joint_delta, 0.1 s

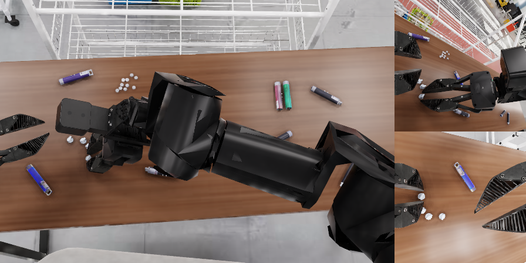R joints -48 -12 73 -91 -20 58 35, 399 143 61, 2 53 -85, 100 -4 -1, 18. L joints -35 81 -76 -104 29 -17 -16, 428 219 147, 48 -72 -50, -87 -30 -39, 18. Camera 145 -10 901, 34 -6 -94, -6 -100 5

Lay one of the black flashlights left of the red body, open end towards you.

R495496498488498510502501 L500500500500500500500501
